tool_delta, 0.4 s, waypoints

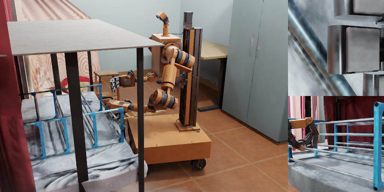R -179 748 2459, 23 -12 -97, 56 -80 23, 114, tips -130 -31 146, -226 -161 109, -204 -194 105, -175 -219 94. L -214 871 1883, 0 100 1, -81 1 -58, 0, tips -139 68 119, -121 92 110, -67 84 91, -45 108 82. Base. Camera 964, 0 34 94, 100 0 0

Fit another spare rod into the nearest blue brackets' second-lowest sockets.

R500499500500500500499t499499500i501500500m500500500r500500500 L493500504500500500500t499500499i499501500m500500500r500500500 B500500500
